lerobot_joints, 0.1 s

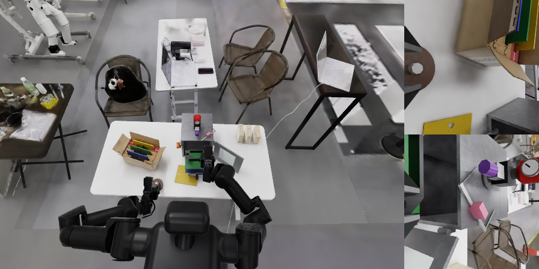R joints -31 -23 37 -114 -73 47 -67, 538 -61 211, 84 6 -54, 8 -100 0, 27. L joints -12 74 -60 -131 74 0 55, 366 245 76, 76 0 -65, 0 -100 0, 40. Camera -106 -48 1380, 56 2 -83, 6 -100 2
{"right_j1.pos": -31.5, "right_j2.pos": -22.7, "right_j3.pos": 36.7, "right_j4.pos": -113.9, "right_j5.pos": -73.5, "right_j6.pos": 47.1, "right_j7.pos": -66.6, "right_grip.pos": 25, "left_j1.pos": -12.3, "left_j2.pos": 74.0, "left_j3.pos": -60.1, "left_j4.pos": -131.3, "left_j5.pos": 74.5, "left_j6.pos": -0.4, "left_j7.pos": 55.2, "left_grip.pos": 37}

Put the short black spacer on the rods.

{"right_j1.pos": -30.3, "right_j2.pos": -23.1, "right_j3.pos": 37.8, "right_j4.pos": -112.9, "right_j5.pos": -71.2, "right_j6.pos": 45.4, "right_j7.pos": -64.6, "right_grip.pos": 0, "left_j1.pos": -12.3, "left_j2.pos": 74.0, "left_j3.pos": -60.1, "left_j4.pos": -131.3, "left_j5.pos": 74.5, "left_j6.pos": -0.4, "left_j7.pos": 55.2, "left_grip.pos": 37}
